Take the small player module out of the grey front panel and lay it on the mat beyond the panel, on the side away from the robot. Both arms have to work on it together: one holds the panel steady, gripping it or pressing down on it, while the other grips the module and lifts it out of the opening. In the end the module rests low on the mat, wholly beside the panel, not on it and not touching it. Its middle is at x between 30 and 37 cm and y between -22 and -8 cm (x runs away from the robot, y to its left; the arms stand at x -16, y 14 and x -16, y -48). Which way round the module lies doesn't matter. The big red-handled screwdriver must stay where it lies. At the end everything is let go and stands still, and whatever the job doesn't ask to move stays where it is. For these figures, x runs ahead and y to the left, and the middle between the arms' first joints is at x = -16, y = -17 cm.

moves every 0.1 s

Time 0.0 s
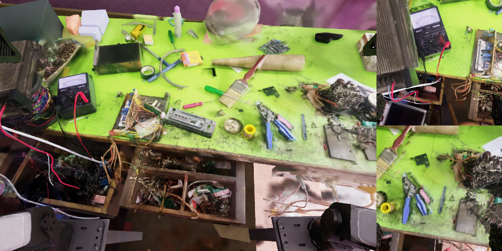C560 R591558315500586551600500499094 L414560313501588547600499500094

R490506500502496500473 L512505502499496498460
R480512500503491500473 L524510503497492497460
R471517500505487500486 L535516505496487496467
R466512501509485500500 L535517506496482495487
R466509502512484501500 L531518508496479495493
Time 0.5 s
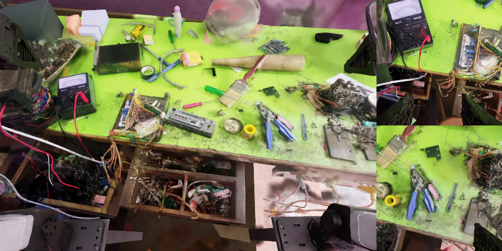C560 R583567314494587549599501510068 L427564313503591542600494504043

R465509504513483501500 L529519509496477495500
R465510506513482502500 L530520510496476496500
R464510507513481502500 L530521510496476496500
R464510507513481502500 L531521510496476496500
R464510507513481502500 L530522510496476496500
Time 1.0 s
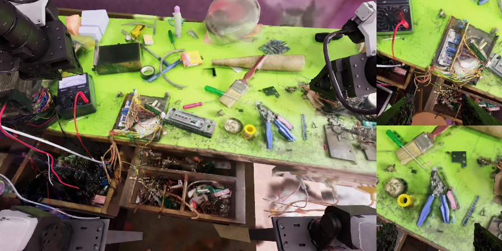C560 R571577313483583553595500530068 L443572316501594535596490525043

R464510507513481503500 L530522509496477496500
R464510507513482503500 L531523509496477496500
R464510506513481503500 L531524509496477496500
R464510506514481503500 L532524509497478496500
R464510506514481504500 L532523509497478496500
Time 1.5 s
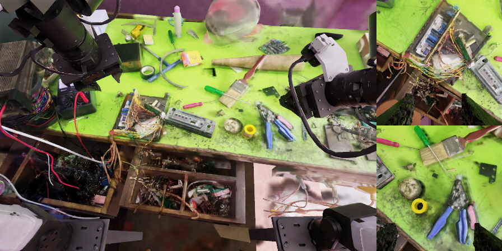C560 R559588313471579553587499549068 L458582318500596527588487547043

R464510506514481504500 L532522509497479496500
R464509507514481504500 L532522509497479496500
R464509507514481504500 L534521510498479495500
R463509507514480504500 L536519511498479494500
R463510506514480504500 L537517512498480494500
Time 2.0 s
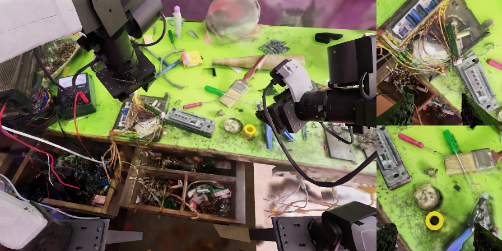C560 R548599313459575552575495566068 L471594320498598519575489565043

R463513506513480505500 L538519511497480493500
R463516506512480504500 L539521509497481493500
R464515506512480504500 L539522506496481492500
R463514506512480505500 L540522506496481492500
R463514506513480505500 L540522507495481492500
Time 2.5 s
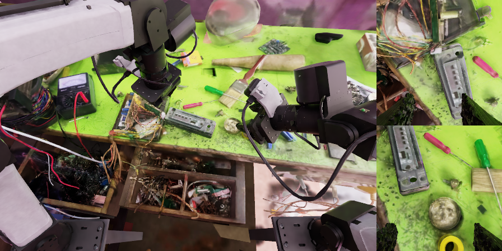C560 R537610313447571547560491580068 L485604323500599515558488580043

R465513505512481505500 L538521507495483492500
R472505505511484505500 L528515504496487494500
R475500505511486506500 L523512502496488495500
R477499504510487505500 L521509502497490496500
R477503501508487504500 L521510503497491496500
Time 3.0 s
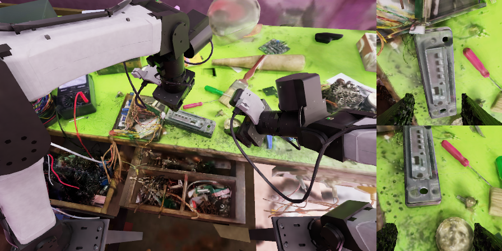C560 R530617314440567544548486587068 L495611325504599512545487588043

R480503500507488504500 L519511501497492497500
R482501500506490504500 L515509500496493497500
R485500499506491504500 L514507500497494497500
R485499499505491504500 L512505500497495498500
R486500498504492503500 L512506500497496498500
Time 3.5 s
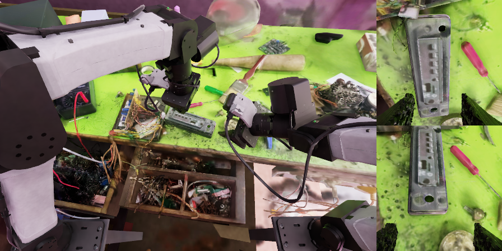C560 R526620315436564542542484589068 L499614326506599511538488592043

R486501498504492503500 L512506499497496498500
R487501497504492503500 L511506499497496499500
R489499497503493503500 L509504498498497499500
R491497497503494503500 L507502499
R491496497502495503500 L504501498
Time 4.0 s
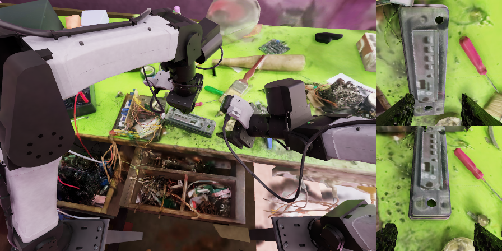C560 R525621315434563541539482590068 L501616326507599510535488593043

R492496497502495503500 L503501498
R493497496501495502500 L503501497
R494498497501496502500 L502501497
R496499497 L502501497
R498499499 L501502497
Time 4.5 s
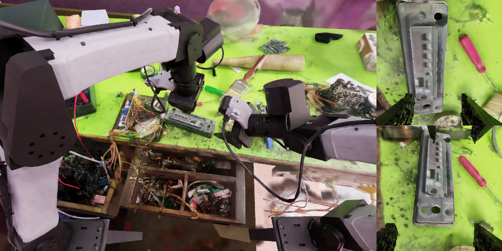C560 R523620314431561539536482592068 L502616326508599510534488593043

L499501497
L498501497
L498500498
L498500498
L498501498
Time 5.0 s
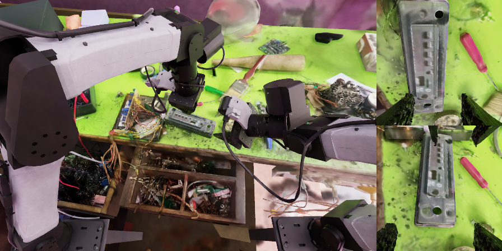C560 R523620314431561539535482592068 L502616326508599509534489593043

L498501499
hold
hold
R494510504 L501511498497500502500
R487519508 L503521496495501504500
R487517508 L503520496496501504500
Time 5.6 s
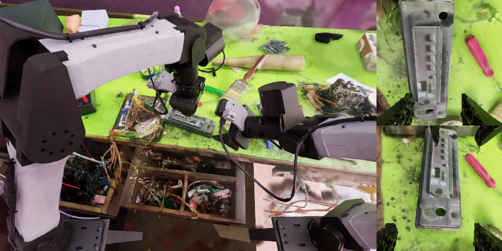C560 R521625314431563536533484593068 L502620325505600506535493593043

R488513511 L501519496496500504500
R489507516504503502500 L499513497497500503500
R490507516503504501500 L498511499498499502500
R490506515503504501500 L498510499498500502500
R491503514502504501500 L498509499
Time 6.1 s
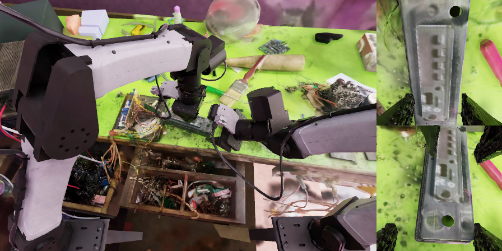C560 R517630316430561536532481593068 L503625324501600502535498594043

R493505513501504501500 L498508500498500502500
R496506511499504500500 L498509499
R498506508498504499500 L498510499498500502500
R499507506497504498500 L498510499498500502500
R499508504496505498500 L498510499
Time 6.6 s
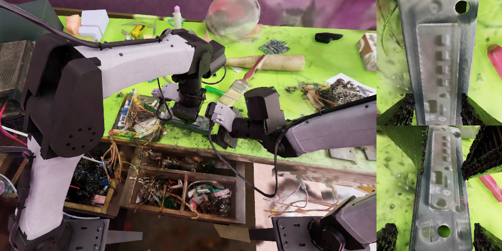C560 R515630319429559538532479592068 L502628324499600500535500594043

R499508504496504498500 L498509499498500502500
R500508503496504498500 L498506500
R501508502496504498500 L498506499
R501508501495504498500 L498506499
R501508501495504498500 L498506499
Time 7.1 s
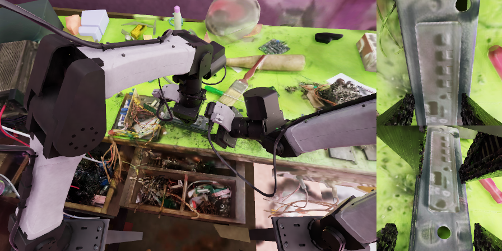C560 R515630319429558539533478592068 L502629324499600500535501594043

R501508501495504498500 L498506499
R501508501496504498500 L497506499
R502508499496503498500 L497506498
R502504498497501499500 L497506498
L497506498
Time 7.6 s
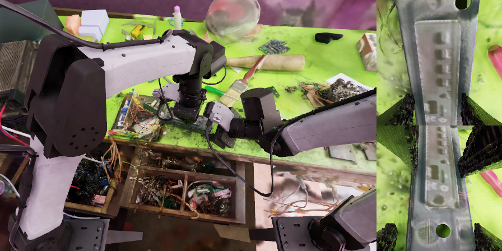C560 R515632320431561540536481591068 L502629324499600500535501594043

L497506499
L498506498
L498505498
L498505498
L498505498
L498505498
L498505498
L498505498
L498505498
R499498500 L498498500500499500500
R498498501501497500500 L498491501502499499500
R498498502501496500500 L495490503502497499500
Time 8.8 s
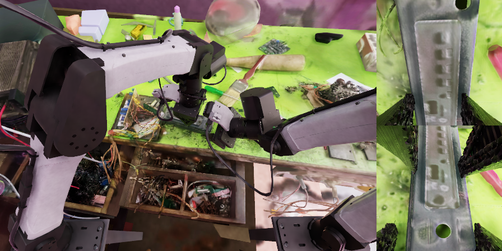C560 R515633320431562539535482592068 L502629324499600500535501594043

R497499503501496500500 L492490504502496499500
R496499502501496500500 L492495503501496499500
R495499502501496501500 L492501502500496500500
R496499502501497501500 L491503502499496501500
R496499502501497501500 L491506502499496501500
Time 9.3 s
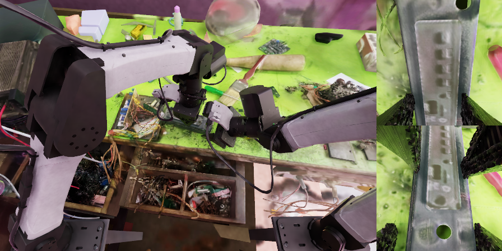C560 R515633320431563536533482593068 L502629324499600499535501594043

R496499503501498502500 L491506502499496501500
R496499503501498502500 L491506502499496501500
R496499503501498502494 L491506502499496501494
R496499503501499502494 L491506501499496501494
R496499502501499501488 L490506501499497502488
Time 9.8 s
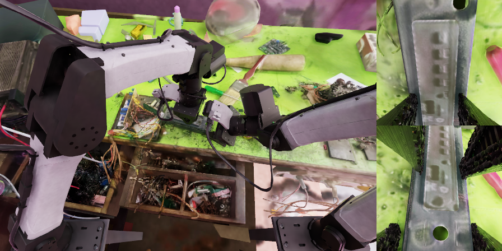C560 R515633320430562535532483593060 L503629324500600500534500594036

R498499502501500501488 L490506500498497502488
R498499501501500501488 L490506499498497502488
R499499501501500501488 L491506499498497502488
R499499500501500501494 L491506500499497502488
R499499500501500501494 L491506500499497502494
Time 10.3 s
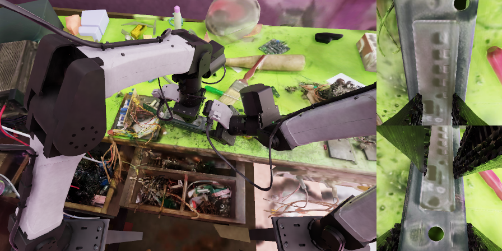C560 R515633321430562535532482593055 L502629324500600499534501594027

R499499500501500500494 L492506500499498502494
R502503500501500500504 L492502500499498501494
R505507500 L492499501500498501504
R507508500 L493496501501498500500
R508510499 L494493501
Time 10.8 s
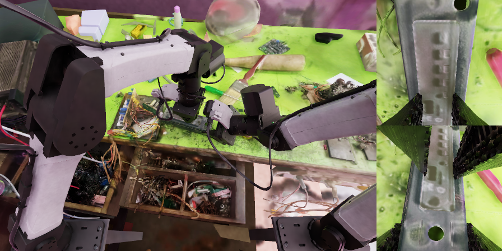C560 R514633321428560535531483593055 L502629324500600499533501594027

R508510499 L495490501502498499500
R508510498500501497500 L495488501502498499500
R509510498500502497500 L495487502502498498500
R509510498500502496500 L496486502503498498500
R509510498500502496500 L496486502503498498500
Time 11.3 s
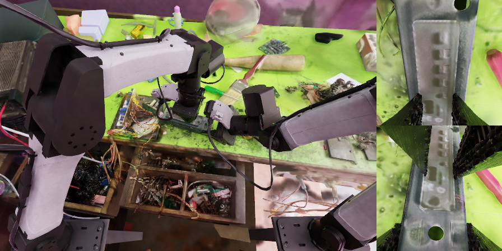C560 R514633321427558535531483594055 L502629324500600499533500594027

R509510499500502496500 L496485502503498498500
R509510498499502496500 L496484502503498498500
R508510498499502495500 L496484502503498498500
R507509497499502495500 L496482502503498498500
R507509497498501496500 L496481502503498498500
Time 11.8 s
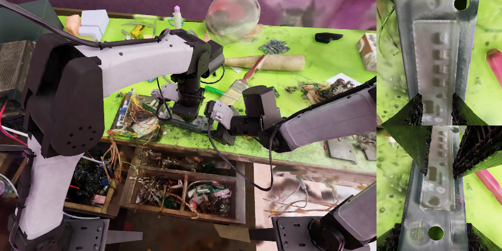C560 R514633321426558535531482593055 L502629324500600500533500594027

R506508497498502496500 L497477503504498497500
R504506497498501496500 L497475503505498497500
R503506497498501496500 L497474503505498496500
R504504498498502496500 L497471504505498496500
R503502499499502496500 L498468504506499496500
R502501499498502496500 L498465504506499495500
